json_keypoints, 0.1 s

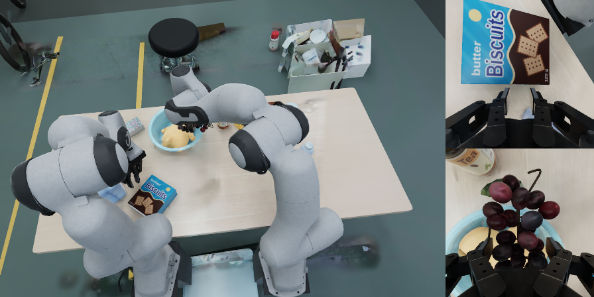R 557 102 150, 0 0 -100, -100 0 0, 71. L 303 353 99, -45 -6 -89, -76 55 34, 28. Camera -154 -32 1176, 49 0 -87, -4 -100 -2
{"right": {"points": [556.8, 102.1, 269.6, 602.2, 101.6, 149.5, 510.9, 101.4, 149.6]}, "left": {"points": [356.7, 360.2, 206.1, 284.8, 366.3, 107.2, 321.6, 339.8, 90.6]}}

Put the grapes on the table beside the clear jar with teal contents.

{"right": {"points": [536.3, 74.1, 269.1, 561.5, 77.7, 149.1, 511.0, 69.9, 149.2]}, "left": {"points": [356.7, 360.2, 206.1, 284.8, 366.3, 107.3, 321.7, 339.7, 90.6]}}
